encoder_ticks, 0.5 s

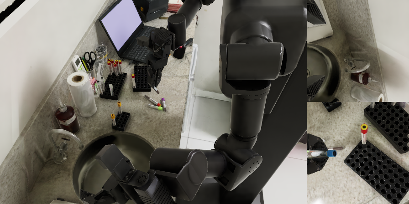R joints -43 -56 79 -131 -140 -23 -72, 306 -122 84, 8 14 -99, -62 -77 -16, 11. L joints 3 8 47 -130 -31 47 -91, 376 442 241, 76 -31 -58, -38 -92 -1, 103. Camera 145 741 932, 12 -66 -74, -98 -18 0
1553,1410,2948,560,453,1791,1226,11,2085,2139,2582,567,1693,2585,1007,103

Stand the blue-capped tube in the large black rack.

1589,1354,3043,488,767,1761,1253,0,2085,2139,2582,567,1693,2585,1007,103
